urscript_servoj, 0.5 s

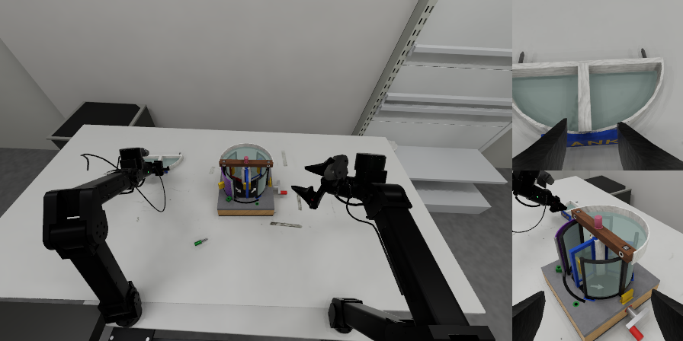R joints 2 75 73 -39 -50 -31, 324 -176 254, 50 77 -39, 84 -55 -1, 87. L joints 10 107 70 1 6 6, 512 387 61, 79 4 -62, 5 -100 0, 39. Camera -59 -33 739, 64 -1 -77, 2 -100 3
servoj([0.0324, 1.3134, 1.2802, -0.6848, -0.8788, -0.5378]) # right
rq_move(2) # right
servoj([0.1823, 1.8727, 1.2185, 0.0221, 0.0998, 0.1015]) # left
rq_move(143) # left

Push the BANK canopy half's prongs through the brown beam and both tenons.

rq_move(1) # right
servoj([0.1823, 1.8921, 1.2211, 0.0460, 0.0822, 0.0931]) # left
rq_move(144) # left
